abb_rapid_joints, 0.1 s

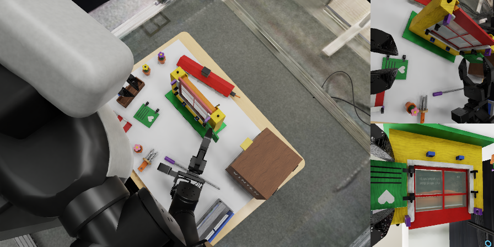R joints -5 -34 73 -70 47 18 -56, 336 -109 122, 86 51 0, 1 -1 100, 83. L joints 45 62 -7 -133 13 25 -22, 199 169 173, 24 -59 -77, -93 -37 0, 22. Camera 117 -236 1142, 15 19 -97, 78 -62 0
T_ROB_R: MoveAbsJ [-5.2,-34.4,72.7,-70.0,47.5,18.0,-55.9], vmax, fine, tool0;
T_ROB_R: g_MoveTo 83.2;
T_ROB_L: MoveAbsJ [45.0,62.3,-6.9,-133.1,13.1,24.9,-22.3], vmax, fine, tool0;
T_ROB_L: g_MoveTo 22.1;

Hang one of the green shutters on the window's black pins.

T_ROB_R: MoveAbsJ [-5.1,-34.2,72.7,-70.3,47.2,18.6,-55.8], vmax, fine, tool0;
T_ROB_R: g_MoveTo 92.4;
T_ROB_L: g_MoveTo 21.4;
